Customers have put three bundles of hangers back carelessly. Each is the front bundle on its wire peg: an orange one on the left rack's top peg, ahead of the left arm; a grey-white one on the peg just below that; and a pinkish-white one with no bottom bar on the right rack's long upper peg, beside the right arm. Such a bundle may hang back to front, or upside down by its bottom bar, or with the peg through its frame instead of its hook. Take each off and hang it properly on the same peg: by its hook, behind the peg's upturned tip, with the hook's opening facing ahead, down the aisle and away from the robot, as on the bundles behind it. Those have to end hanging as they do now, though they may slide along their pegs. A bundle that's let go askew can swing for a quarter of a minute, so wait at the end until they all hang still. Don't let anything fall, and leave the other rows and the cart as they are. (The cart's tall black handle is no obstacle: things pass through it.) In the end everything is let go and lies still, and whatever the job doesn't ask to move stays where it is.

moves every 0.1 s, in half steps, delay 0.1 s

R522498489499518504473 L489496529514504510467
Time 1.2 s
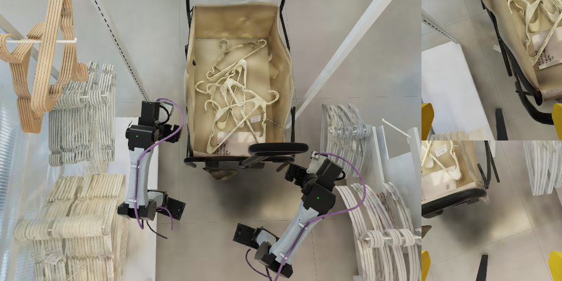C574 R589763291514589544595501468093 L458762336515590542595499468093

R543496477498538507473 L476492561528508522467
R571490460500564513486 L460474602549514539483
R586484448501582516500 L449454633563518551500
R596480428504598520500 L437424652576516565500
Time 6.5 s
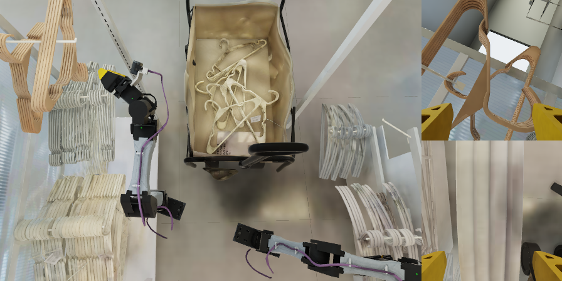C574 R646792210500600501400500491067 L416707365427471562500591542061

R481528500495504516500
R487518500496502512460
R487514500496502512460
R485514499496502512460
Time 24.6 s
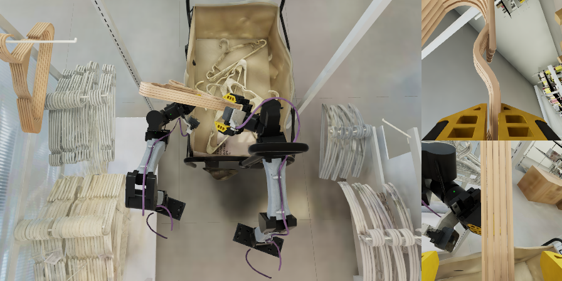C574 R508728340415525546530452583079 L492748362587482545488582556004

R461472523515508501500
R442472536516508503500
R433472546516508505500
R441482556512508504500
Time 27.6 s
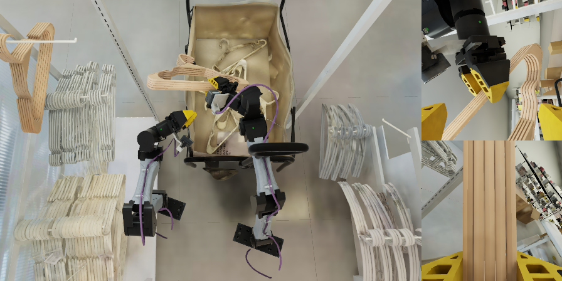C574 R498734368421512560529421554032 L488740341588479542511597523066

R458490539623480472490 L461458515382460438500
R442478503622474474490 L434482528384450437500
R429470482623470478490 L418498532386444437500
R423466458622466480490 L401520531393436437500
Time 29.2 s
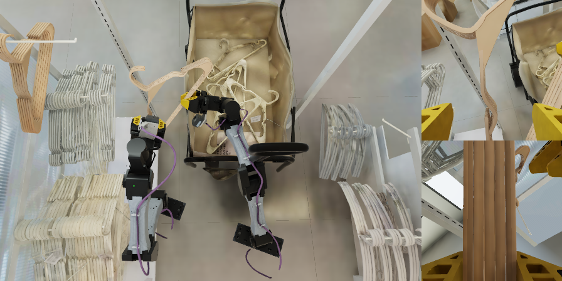C574 R473749357402482503510434425032 L447743337503529596597524490061

R497490505508506506490 L486490490501492502500
R496490508506506506490 L490486489503494503500
R496490508506506506490 L492484488503496503500
R497490509507508508490 L491482486505496503500
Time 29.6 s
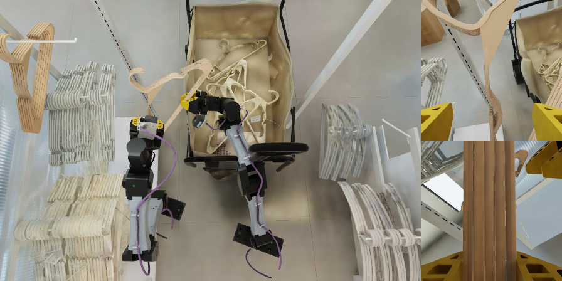C574 R473750356402482501510436424032 L446744337500531595597523492061

R497488509507508508490 L492484488
R497488509507508508490 L494484487
R497488509507508508490 L494484487
R497490509507508508490 L494484487
R497488509507508508490 L492484488
R497488509507508508490 L492484488
R497488509507508508490 L492484488
R497488509507508508490 L494484487
R497488509507508508490 L494484487
R498488507506506506490 L494484487
R500486506506506504490 L492484488
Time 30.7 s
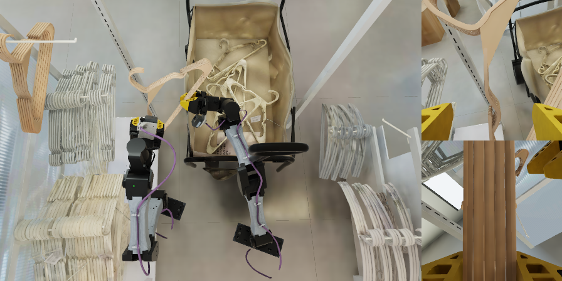C574 R472750357402481502510436424032 L446744337500531595597523492061

R501486504506504504490 L492484488
R503484501505504503490 L494488489
R502484499 L495488491
R502486499 L495488491
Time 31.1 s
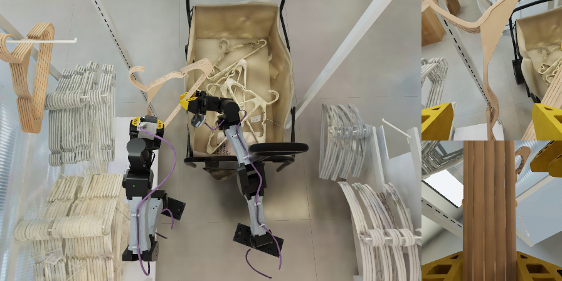C574 R472750358402481504510437423032 L446744337500531595597523493061

R502486499 L495488491
R502486499 L493488492
R502486499 L495488491
R502486499 L495488491
R502486499 L495488491
R502486499 L495488491
R502486499 L495488491
R501488497 L495488491
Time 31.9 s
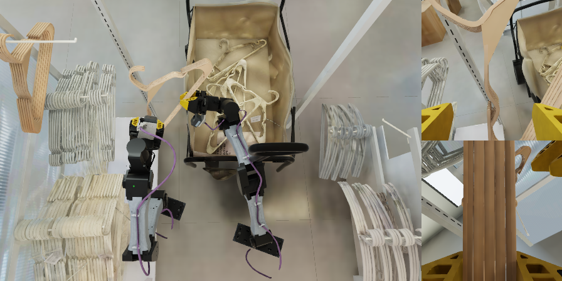C574 R472750358402480504509437423032 L446744337500530595597523493061

R501488497 L495488491
R501488497 L495488491
R501488497 L495488491
R501488497 L496488493
R501488497 L497490492
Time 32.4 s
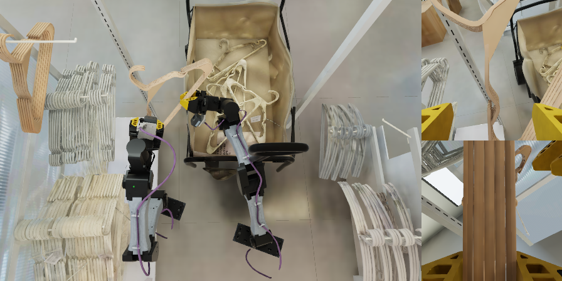C574 R472750358402480504509437423032 L445743336499530595597523493061

R501488497 L499496496
R501488497
R501488497
R501492497
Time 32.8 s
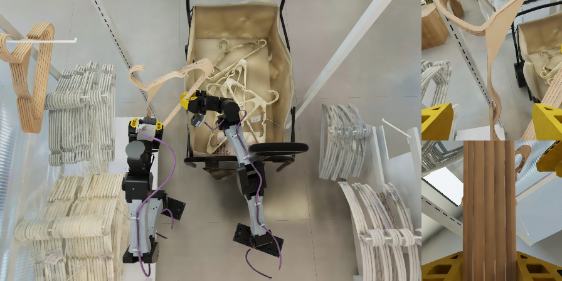C574 R472750358402480504509438422032 L445741335499528596597523494061

R501494497
R501494497
R501494497
R501494497
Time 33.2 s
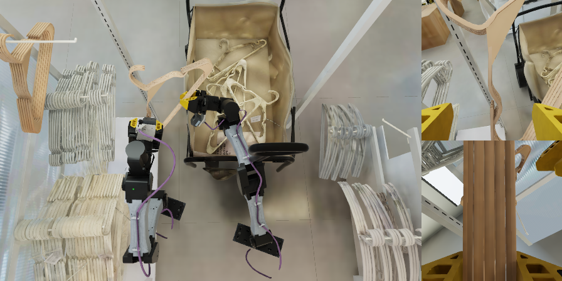C574 R472749358402480504509438422032 L445741335499528596597524495061

R501494497
R501494497
R501494497
R501494497
R501494497
R501496497
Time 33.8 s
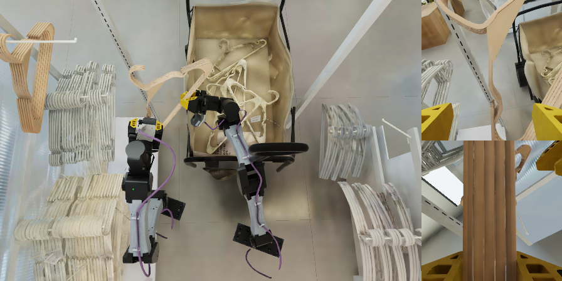C574 R472749358402480504509438422032 L445742335498528596597524495061

R501496497
R501496497
R499496498 L495520529496500499500
R499496498 L491540556493500498500
R499496498 L489550582495500497500
R501496497 L492554595
R501496497 L499546593
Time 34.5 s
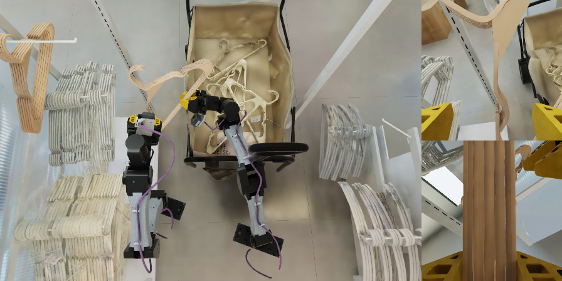C574 R472749358402480504509438422032 L442746341495532595597524497061

R501494497 L505528585507506496500
R501496497 L509514571509506497500
R501496497 L509512560509506497500
R499496498 L509506539509506497460
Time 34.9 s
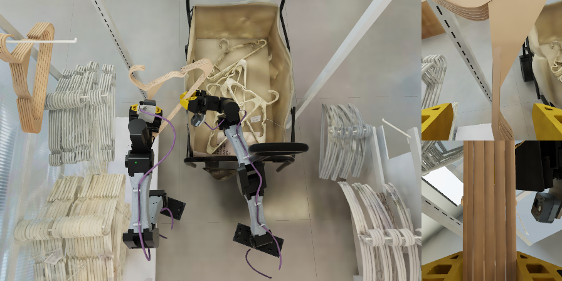C574 R472749358402480504509438422032 L442752354495535593597524497061

R501494497 L509508527507506496460
R501494497 L509508516505506496460
R501496497 L509512514503506497479
R506496498 L502512512504502499491
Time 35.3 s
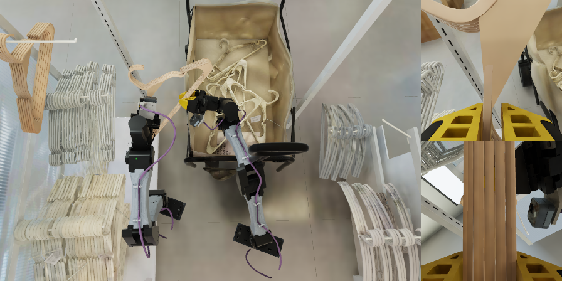C574 R471749358402479505509438422032 L442751356496533594597523496010

R504498494 L511518509500508500495
R504500494 L511518509501508502500
R504500494 L511520509501508502500
R504500494 L513508506503508501496
R506500494 L511498503505508503496
R506500494 L511498503505508503496
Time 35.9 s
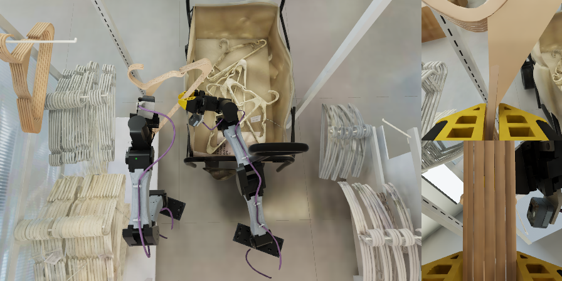C574 R471749358402479505509438422032 L441751357494532595598522499005

R504500494 L509500501505508503496
R504500494 L509500501505508503496
R504500494 L511500503505508503496
R504500494 L513500502505510503496
R504500494 L511500503505510503496
R504500494 L511500503505508503496
R504500494 L513500502505510503496
R504500494 L513500502505510503496
R504500494 L511500503505510503496
R504500494 L513500502505510503496
R504500494 L513500502505510503496
R504500494 L513500502505510503496
R502508493497494497540 L516492505509512503496
R500516494496492495540 L519484506513512502496
R499520496494492496540 L517474507517510501496
R493532504495496497511 L513454508524508496496
R526550508489498497506 L511450509523506494496
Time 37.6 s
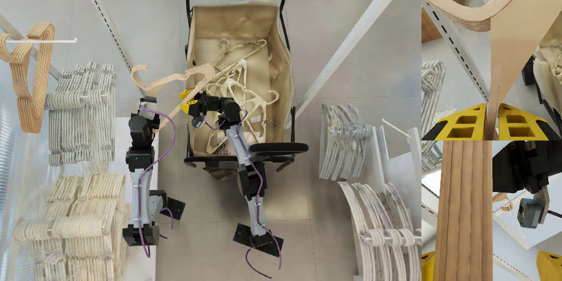C574 R472748355402482500511438422076 L442753357495533594597525496005

R565566512485498494500 L511450509523506494496
R602594523480502496500 L513452508523506492496
R622612531476504497500 L511452507523506492496
R583544496463514510500 L494416500533500504496
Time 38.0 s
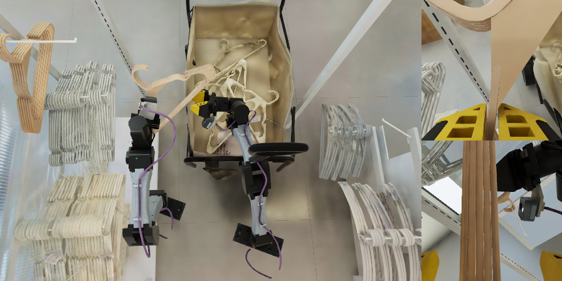C574 R481752356401485499511435424079 L442753357496533594596526495005

R534486461450522521500 L477380493543494515496
R501472422435532526500 L448338477554480528496
R493438397441542530500 L420296463564468540496
R511482393439552525500 L403270444567456549496
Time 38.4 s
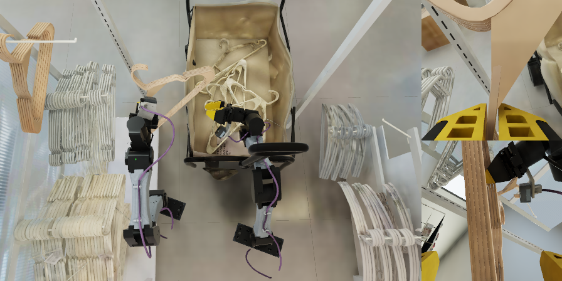C574 R496751346402482513506420440079 L438748356491529595593535498005

R529550410430560519500 L396266429564450554496
R535620442425558510500 L397282412554444556496
R536650463428556505500 L398298401546438556496
R531646479441548501500 L402316389539434554496
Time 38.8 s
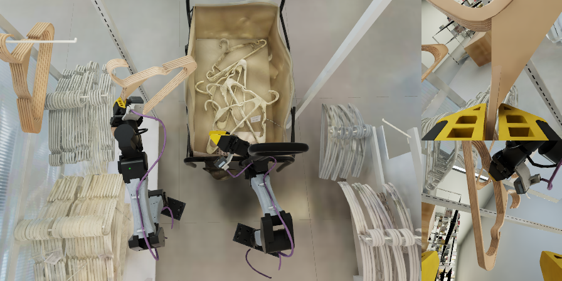C574 R501748322410480537504408461079 L423724348466505594578558525005

R530636482453542497500 L407326379534430552496
R523616492464536493500 L418342375530432545496
R520602496470530493500 L427354377527434542496
R509582508478522492500 L438374390523440532496
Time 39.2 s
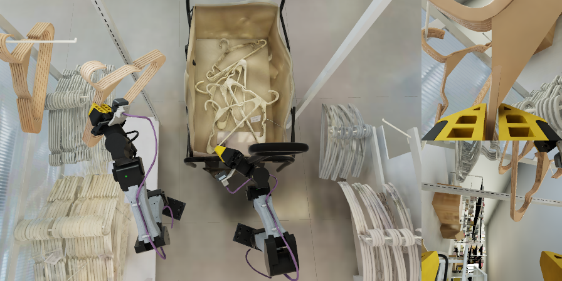C574 R505760314417488555501402479079 L409708336440491580549574546005

R503568514483516493500 L444392403521446527496
R502542525492514494500 L440402402518440523496
R503520527499512496500 L431406401514434523496
R502520525499510496500 L413400422515432518496
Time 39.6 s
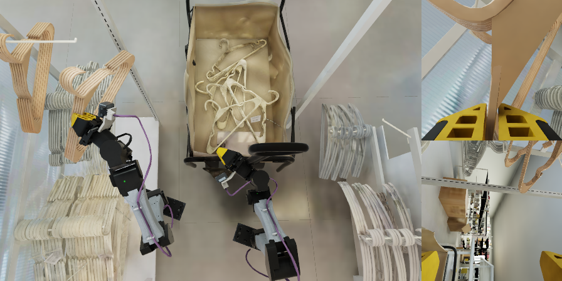C574 R507763313420490559500402482079 L399699324422483561524581553005

R501522523499510496500 L401390442518436517496
R499522522499510496500 L404402490523454513496
R499522522499508496500 L415420524527474510496
R499522522498508494500 L453438554523490507496
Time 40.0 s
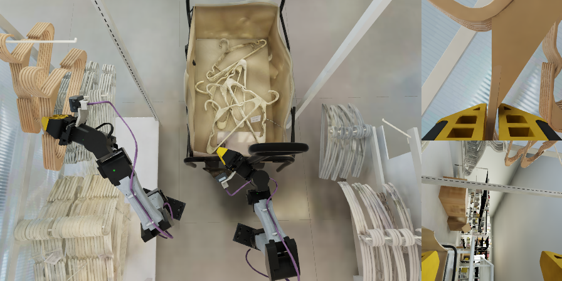C574 R507763314420490559500402482079 L385690318409480536503584555005

R499522522498508494500 L488434559524496509496
R496522520498508494500 L512424555529498511496
R496522520499508496500 L520422554531500511496
R496522520499508496500 L513432552532498508496
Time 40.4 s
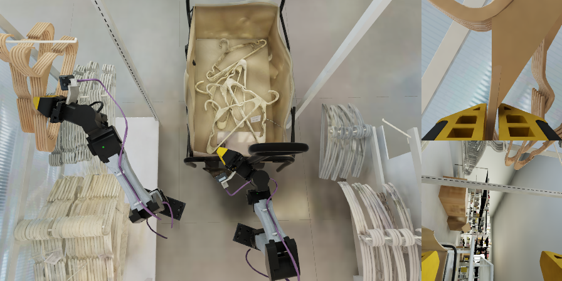C574 R507763314420490559500402482079 L377688334408483534502586551005

R499522522499508496500 L508446554530496507496
R499522522499508496500 L504474556527496506496
R499522522499508496500 L504494558523498505496
R496522520499508496500 L508502529525498504496
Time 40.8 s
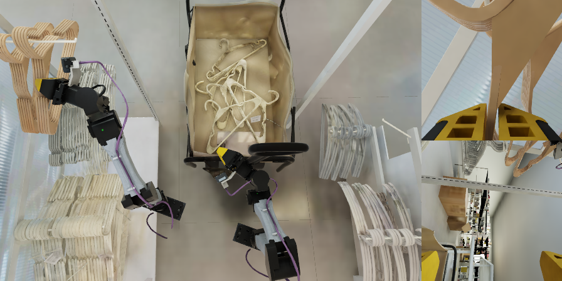C574 R507763314420490559500402482079 L378687347407481533501585552005

R496522520499508496500 L511504503529498505496
R498522520499508496500 L511510488529498505496
R498522520497506497500 L511508477529500505496
R497522518497506497500 L516498472530504507496
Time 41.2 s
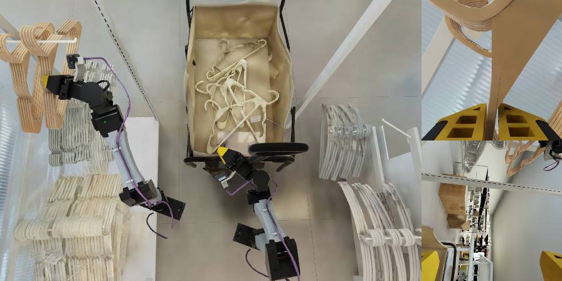C574 R508763314421489561499402482079 L377695351406482531501586552005

R497522518497506497500 L517500475528506508496
R497522518497506497500 L514500479525506506496
R497522518497504497500 L511504484523506507496
R497522516497504497500 L508508493514504504496
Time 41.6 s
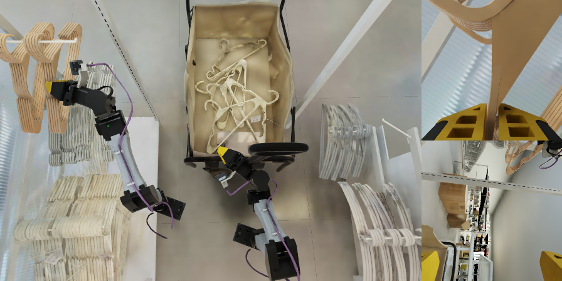C574 R508763314422489561499402482079 L378699349407479529499583556005

R495522516497504497500 L505514503506504500496
R495522516497504497500 L495522504498500494496
R495522516497504497500 L487530504495496491496
R495522516497504497500 L487530504495496491496
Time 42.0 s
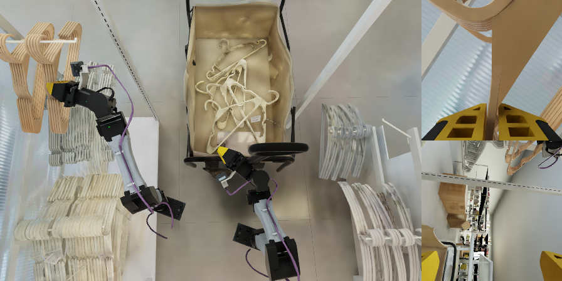C574 R508763314422489561499402482079 L378699349407477529498582558005

R497522516497504497500 L490530508495498491496
R496518514 L492528509496498493496
R497512509 L492528509496498493496
R496506508 L492528509496498493496
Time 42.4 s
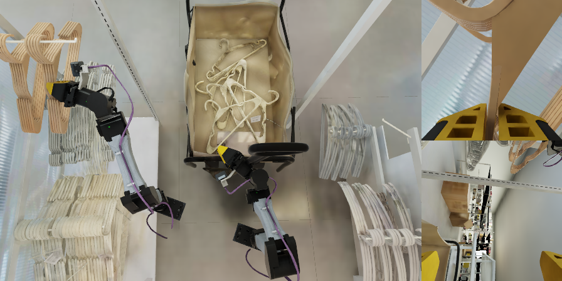C574 R508765316422491562498401483079 L378699349407477529498582558005

R496506506 L492528509496498493496
R496506506 L492528509496498493496
R496506506 L492528509496498493496
R496506506 L492528509496498493496
R496506506 L492526507496498493496
R496506506 L492524507494498494496
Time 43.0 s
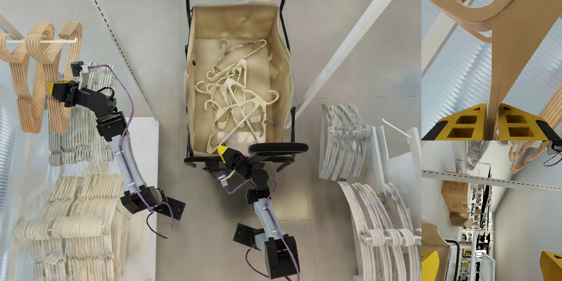C574 R508765316422491562498401483079 L378699349407478530499581558005

R496506506 L492524507494498494496
R497502505 L492524507492496494496
L491524505492496494496
R500496500 L491524505492496494496
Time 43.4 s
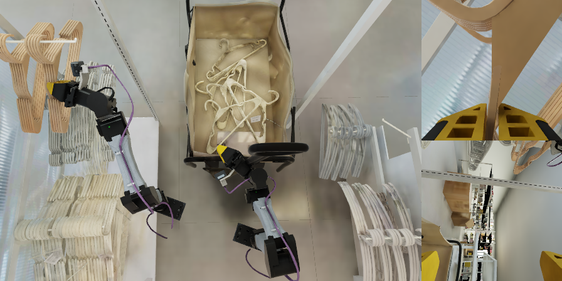C574 R507766316422492563497401484079 L378700349407478530500581559005

L491524505492496494496
L491524505492496494496
L491524505492496494496
L491524505492496494496
L493522504492496496496
L492520503492496496496
L492520503492496496496
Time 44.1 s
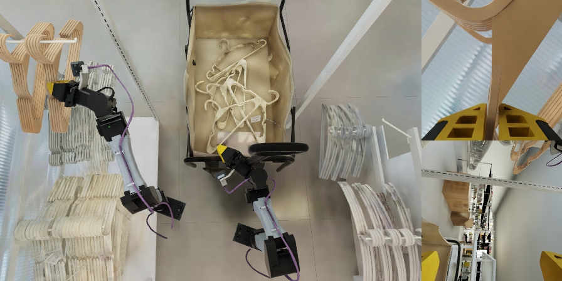C574 R507766317422492563497401484079 L378700349407478530500580560005

L492520503492496496496
L492520503492496496496
L492520503492496496496
L492520503492496496496
L492520503492496496496
L492520503492496496496
L492520503492496496496
L492520503492496496540
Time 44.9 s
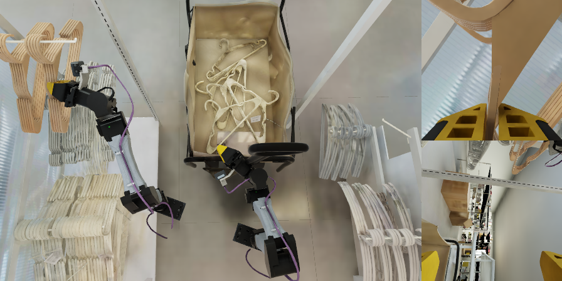C574 R507765316422491563497402483079 L378700349407478530500580560005

L492520503492496496540
L496514506493498498537
L503490503503504503512
L508474499511506507506
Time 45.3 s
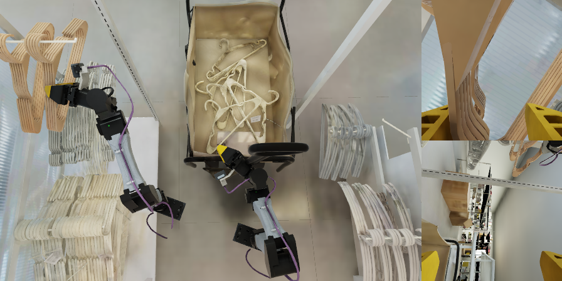C574 R507765316422491563497402483079 L376706350405485528502585553049

L509468497511506509500
L509468497511506509500
L510468499511506509500
L509466497513506508500
L509466497513506508500
L533482491507504508506
L556496484503502508506
L582498479503502508500
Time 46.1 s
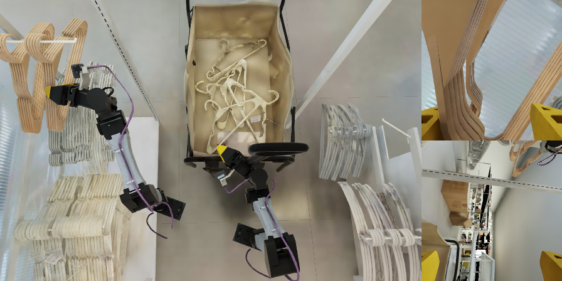C574 R507765316422491563497402483079 L376709350404487526502587550059

L601480475509504508500
L612470475516506511500
L616470476521508512500
L611510467515512514500
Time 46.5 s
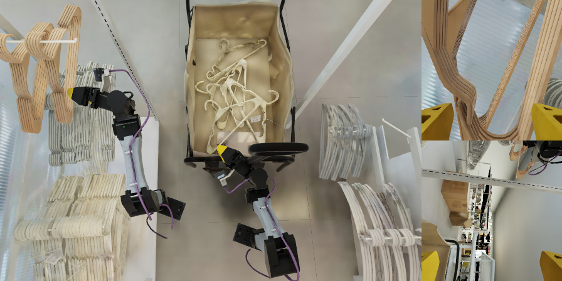C574 R507765316422491563497402483079 L391718352405491530503591541060

L602544460511516513500
L583564445508516512500
L572576451502518512500
L559582455497518511500
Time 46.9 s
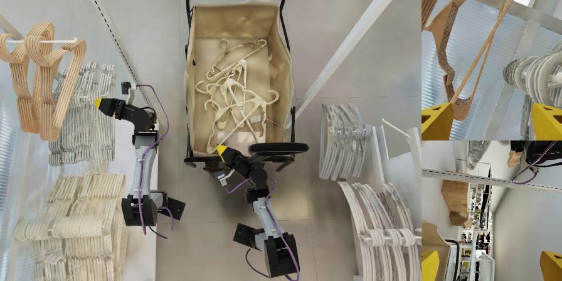C574 R507765316422491563497402483079 L406734348407490536502595532060

L553576449501516510500
L544564441503516509500
L535558442505514509500
L528542444509514508500
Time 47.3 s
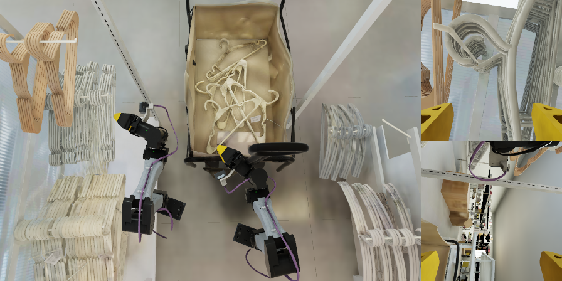C574 R507765316422491563497402483079 L414758342411493544499599514060

L523530450510512505500
L518510460516512503500
L516498467518512503500
L512478479522510501500
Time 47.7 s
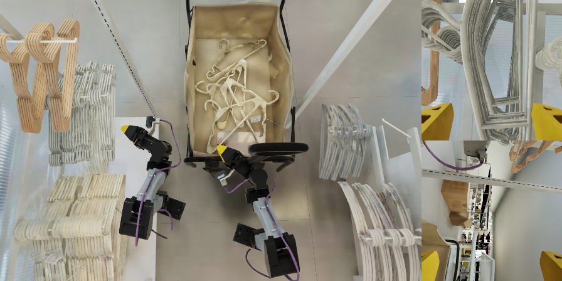C574 R507765316422491563497402483079 L416771335412494547495600504060

L511464488523510499500
L511444501533512497500
L511434507537514496500
L511438509535514497500
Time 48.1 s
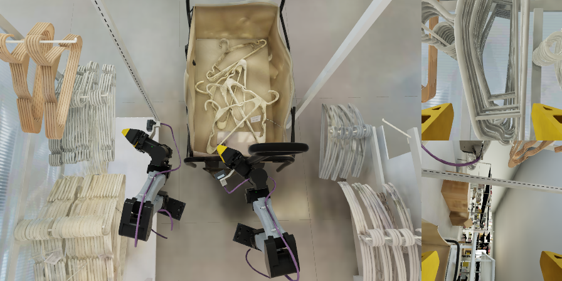C574 R507765316422491563497402483079 L416773333412494547495600504060

L511442509530512496500
L511442509530514496500
L511442509530514496500
L511442509531512498500
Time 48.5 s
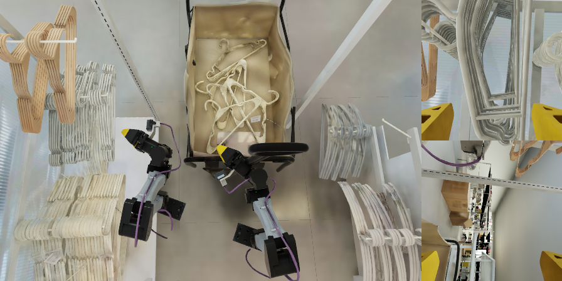C574 R507765316422491563497402483079 L416772333412493547495600506060

L514444510529514499500
L512444511527514499500
L512446511527512499500
L512446511525512500500
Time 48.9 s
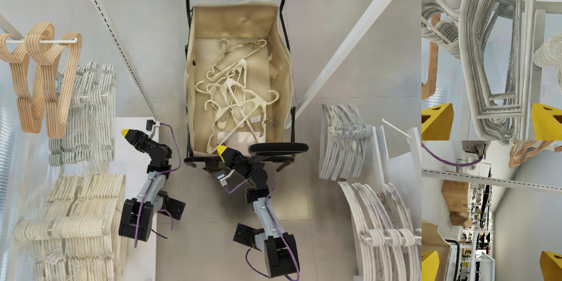C574 R507765316422491563497402483079 L416772333412493547496600507060

L515446512527514499500
L512446511525512500500
L512446511525512500500
L512446511525512500500
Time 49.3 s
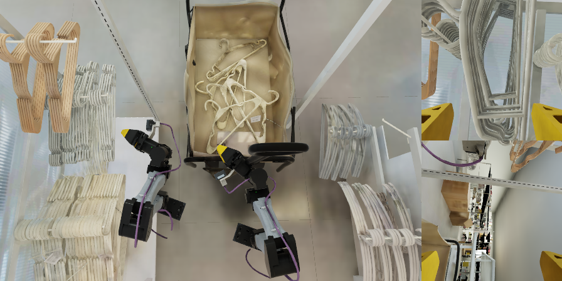C574 R507765316422491563497402483079 L416772332412493547496600508060

L512448511525512498500
L512448511525512498500
L512450511525512498500
L511456509523512499500
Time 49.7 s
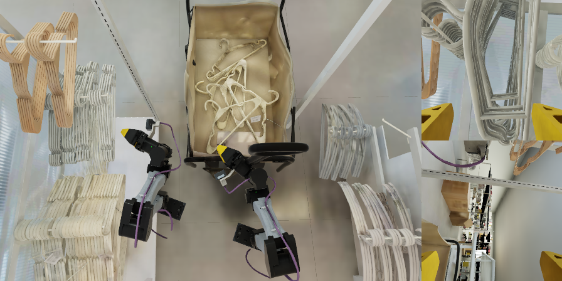C574 R507765316422491563497402483079 L416771333412492547496600509060

L511456509523512499500
L511456509523512499500
L511456509523512499500
L511456509523512499500
